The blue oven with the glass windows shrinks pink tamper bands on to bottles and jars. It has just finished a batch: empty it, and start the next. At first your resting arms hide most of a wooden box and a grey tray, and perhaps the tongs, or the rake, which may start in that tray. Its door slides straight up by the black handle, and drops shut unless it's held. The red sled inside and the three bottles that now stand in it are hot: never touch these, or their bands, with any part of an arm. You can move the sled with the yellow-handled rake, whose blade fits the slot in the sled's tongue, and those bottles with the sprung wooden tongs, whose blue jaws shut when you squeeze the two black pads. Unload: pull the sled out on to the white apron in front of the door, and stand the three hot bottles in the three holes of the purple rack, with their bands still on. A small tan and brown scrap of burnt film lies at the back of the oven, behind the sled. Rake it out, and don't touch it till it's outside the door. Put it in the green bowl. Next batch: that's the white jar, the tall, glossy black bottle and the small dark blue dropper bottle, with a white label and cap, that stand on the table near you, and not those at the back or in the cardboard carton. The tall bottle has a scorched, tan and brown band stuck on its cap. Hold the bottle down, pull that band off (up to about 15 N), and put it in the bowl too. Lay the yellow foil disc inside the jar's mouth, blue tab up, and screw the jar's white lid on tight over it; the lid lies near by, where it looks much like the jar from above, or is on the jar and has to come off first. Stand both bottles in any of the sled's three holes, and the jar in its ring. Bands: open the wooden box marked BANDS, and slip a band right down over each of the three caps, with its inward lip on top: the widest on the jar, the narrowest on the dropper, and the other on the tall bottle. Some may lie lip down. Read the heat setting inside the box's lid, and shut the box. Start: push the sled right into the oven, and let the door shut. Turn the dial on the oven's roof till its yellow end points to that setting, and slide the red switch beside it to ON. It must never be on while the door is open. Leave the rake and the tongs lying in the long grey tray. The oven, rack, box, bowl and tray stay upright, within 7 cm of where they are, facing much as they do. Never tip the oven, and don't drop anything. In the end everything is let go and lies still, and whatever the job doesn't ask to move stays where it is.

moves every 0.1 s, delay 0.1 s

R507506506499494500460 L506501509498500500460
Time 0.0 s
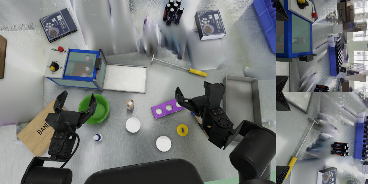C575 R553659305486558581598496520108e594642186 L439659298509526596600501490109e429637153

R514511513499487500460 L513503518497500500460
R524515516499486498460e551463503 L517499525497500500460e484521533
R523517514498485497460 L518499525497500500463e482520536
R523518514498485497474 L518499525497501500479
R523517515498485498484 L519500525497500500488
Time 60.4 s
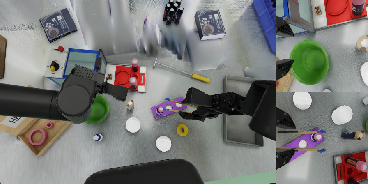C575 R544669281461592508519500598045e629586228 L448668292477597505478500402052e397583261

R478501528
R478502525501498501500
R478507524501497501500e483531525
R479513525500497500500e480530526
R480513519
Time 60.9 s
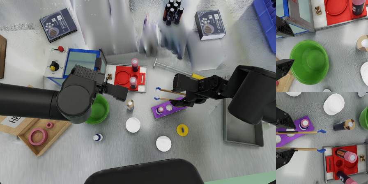C575 R535671293461592508516498599045e623599240 L448668292477597505478500402052e397583261

R482516518499498500500
R483520521500497500500
R483520517500497500500
R485520516500498500500
R485519516499498500500
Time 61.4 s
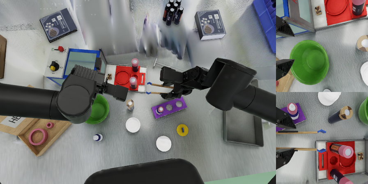C575 R526681303461592506511498599045e613609249 L448668292477597505478500402052e397583261

R487518514499498500500
R489514512
R494508507
R495506505500499500500
R495506506
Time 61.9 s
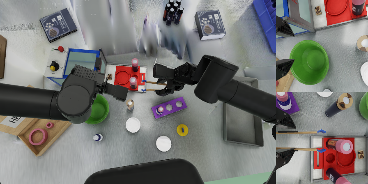C575 R522687308461592504509499600045e608612254 L448668292477597505478500402052e397583261

R494506506
R495505505500499500500
R496504505
R496505504
R496505505
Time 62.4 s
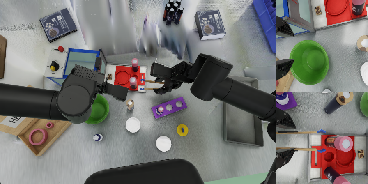C575 R520690311461592504508499600045e606613255 L448668292477597505478500402052e397583261

R496504504500499500500
R497502503
R498500501
hold
hold
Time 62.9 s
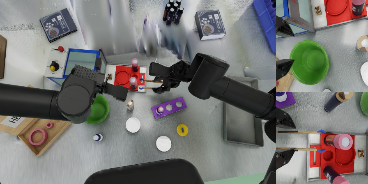C575 R519691312461592504508499600045e604614257 L448668292477597505478500402052e397583261

hold
R494500501
R488500501
R485500501
R486499502
R487500502
R487500502
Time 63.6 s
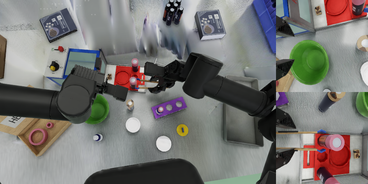C575 R513691312461592504507499600045e600616259 L448668292477597505478500402052e397583261

R487500501
R487500502
R492500501500500500476
R497500501500500500476
R501500501500500500480
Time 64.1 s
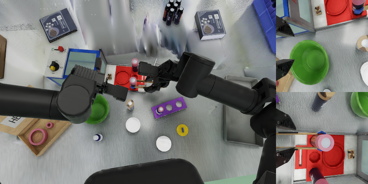C575 R509691312461592504507499600037e597617261 L448668292477597505478500402052e397583261

R500500500500500500486
R500500500500500500486
R500500500500500500486
R500495500
R500489500
R499485501
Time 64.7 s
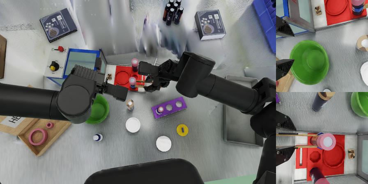C575 R509690312461592503507500600035e597616262 L448668292477597505478500402052e397583261

R499484501
R500480501
R500475501
R499482502
R499492502
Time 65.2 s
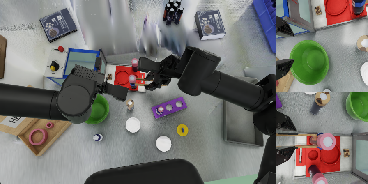C575 R508681312461592504507499600035e599613262 L448668292477597505478500402052e397583261

R500499500
hold
R515485490500501500490
R530471479500502500490
R538463476501503500490
R537463475501503500490
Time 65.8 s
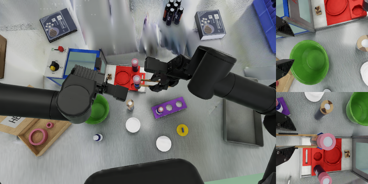C575 R516674307461592504509500600035e605609259 L448668292477597505478500402052e397583261

R536466476501503500490
R536470477
R534479479501503500490
R531486480501503499490
R520493487e516480480
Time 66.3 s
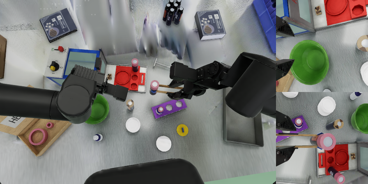C575 R533659295461592506513499599035e620599245 L448668292477597505478500402052e397583261

R520497487500502500490e516476476
R527499484500503500490
R531501482500503499490
R528503482500503499490
R527505482499503499490
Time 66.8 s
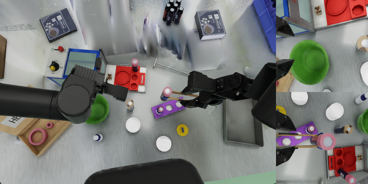C575 R546658286461592508517499598035e629584229 L448668292477597505478500402052e397583261

R524511484499503499490
R521516486499503499490
R514526487499504499490
R510534491499504499490
R505528492
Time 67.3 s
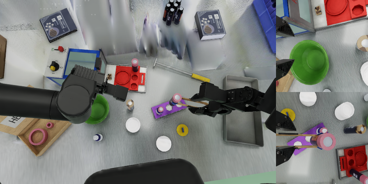C575 R554665282463592511522498597035e631573219 L448668292477597505478500402052e397583261

R503526496499502500490
R500524499
R499524497498502500490
R499519498
R500515499
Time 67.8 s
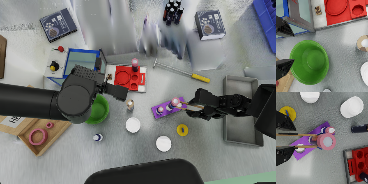C575 R555678280464593511526499597035e631578221 L448668292477597505478500402052e397583261

R500510499
R499509499
R499508500
R499508499
R500508500
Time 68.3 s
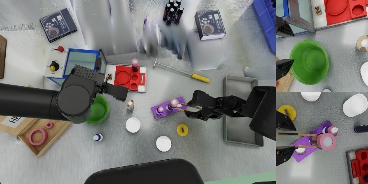C575 R555682280464593510526499597035e631581222 L448668292477597505478500402052e397583261

R500508500
R500508500
R499505499
R499502499
hold
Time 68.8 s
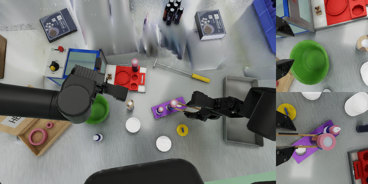C575 R555685280464593510526499597035e631583222 L448668292477597505478500402052e397583261

hold
R499503500
R498505501
R499507500
R500508500
R500508499
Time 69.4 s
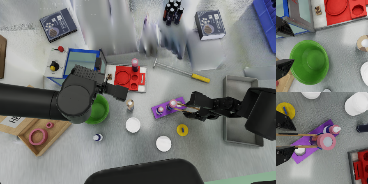C575 R555686280463592510526499597035e630584223 L448668292477597505478500402052e397583261

R500507500
R500505500
R500505500
R500507500
R500505500
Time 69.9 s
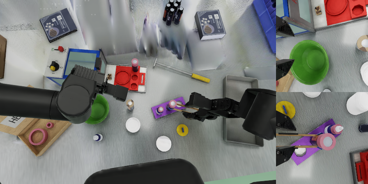C575 R555689280463592510526499597035e630585223 L448668292477597505478500402052e397583261

R500502499
hold
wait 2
R500504500
R500507500
R500505499500501500514
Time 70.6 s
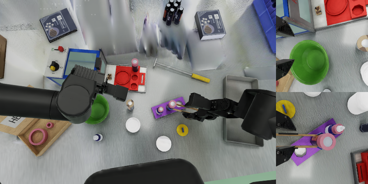C575 R555691280463592510526499597035e630586224 L448668292477597505478500402052e397583261

R499502499500501500509
R500500500500500500507
hold
hold
hold
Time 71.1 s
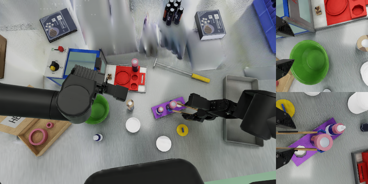C575 R555692280463592511526499596044e630586223 L448668292477597505478500402052e397583261

hold
R511493496
R522486493
R525476493
R520469494
R510455499501499500500
R505446501
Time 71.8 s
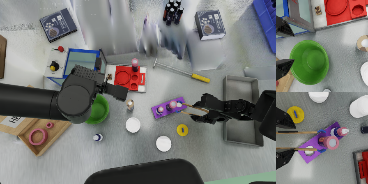C575 R563681277463592510526500597044e631572217 L448668292477597505478500402052e397583261

R501441504502498499500
R502441505
R499446508502498499500e492472484
R498452510e493480490
R493467515
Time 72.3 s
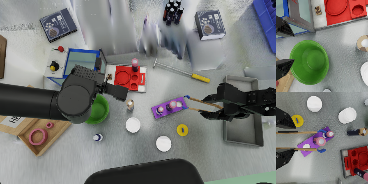C575 R562654278463592509524500597045e628558209 L448668292477597505478500402052e397583261

R489478521501498500500
R481488527
R479496531501498500500
R477499528
R474498528
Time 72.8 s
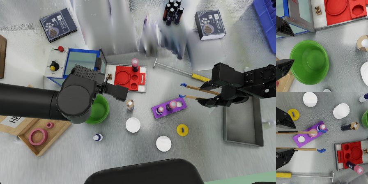C575 R556647290465593508521499598045e629574223 L448668292477597505478500402052e397583261

R473498529500498502500
R471497527501497503500
R476498528
R478498530500498501500
R478499528
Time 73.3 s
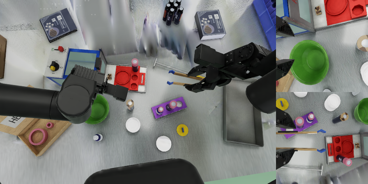C575 R546647303463593508518499598045e622597241 L448668292477597505478500402052e397583261

R479499529
R479501529500498500500
R481501526
R482507525500498500500
R482514526
